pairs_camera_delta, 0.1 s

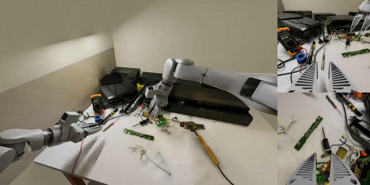R 79 146 713, -28 81 51, -27 -58 77, 45. L -236 195 642, 47 10 88, 83 28 -48, 36. Base. Camera 586, 0 -84 -54

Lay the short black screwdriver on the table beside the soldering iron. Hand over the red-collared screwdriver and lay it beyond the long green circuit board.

R: position x=-9 y=-10 z=+8 rotation rx=+0.2 ry=-1.8 rz=-2.5 grip=-1 | L: position x=+0 y=+0 z=+4 rotation rx=-0.2 ry=+0.5 rz=+1.2 grip=+1
